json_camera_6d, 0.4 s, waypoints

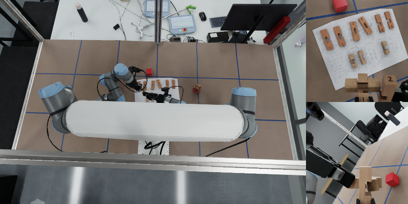R -61 -63 1439, -89 -31 34, 42 -22 88, 18. L -119 -102 1420, 27 34 90, 91 21 -35, 18. Camera 1635, -1 -30 -95
{"right": {"position": [-0.061, -0.063, 1.439], "rotation": [0.196, -0.927, -0.319, 0.416, -0.215, 0.883], "gripper": 0.018}, "left": {"position": [-0.119, -0.102, 1.420], "rotation": [0.307, -0.918, 0.250, 0.913, 0.211, -0.349], "gripper": 0.018}}

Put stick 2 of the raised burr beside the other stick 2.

{"right": {"position": [-0.049, -0.059, 1.431], "rotation": [0.197, -0.927, -0.319, 0.417, -0.216, 0.883], "gripper": 0.000}, "left": {"position": [-0.119, -0.102, 1.420], "rotation": [0.307, -0.918, 0.250, 0.913, 0.210, -0.349], "gripper": 0.000}}
